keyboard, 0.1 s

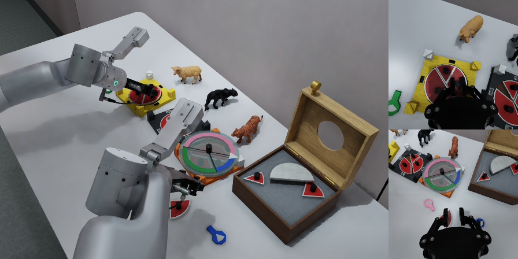R -14 598 475, 35 71 61, 87 0 -50, 23. L -121 684 841, 47 70 54, 82 -12 -56, 11. Camera 717, 0 70 71, 100 0 0

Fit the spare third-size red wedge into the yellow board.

L> d1 f1 s1 i1 j1 x11
